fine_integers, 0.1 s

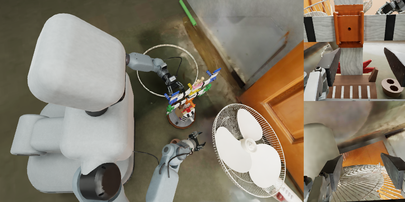R 461 -16 281, 70 36 -62, -26 93 24, 57. L 361 240 284, 48 -87 7, -88 -48 -1, 62. Camera 159 -190 1290, 1 38 -93, 100 -3 0
46127,-1584,28068,-1826,22680,4253,5701,36124,23999,28399,15032,-8998,16218,6191

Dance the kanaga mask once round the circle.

46119,-1576,28070,-1833,22679,4251,5808,35381,24225,28765,15012,-8990,16193,6356
